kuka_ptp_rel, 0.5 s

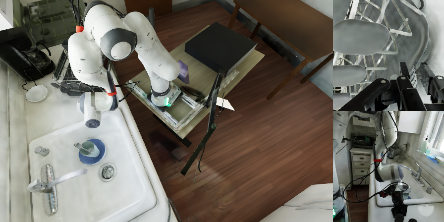R joints 1 22 -17 -141 -71 117 50, 311 -306 42, -38 -83 -42, -17 50 -85, 21. Camera 408 464 904, -34 -34 -87, -71 71 0

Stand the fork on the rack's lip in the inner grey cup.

PTP_REL {A1 -0.18, A2 -0.02, A3 0.23, A4 0.02, A5 -0.01, A6 -0.10, A7 0.02}
GRIP(21.7)
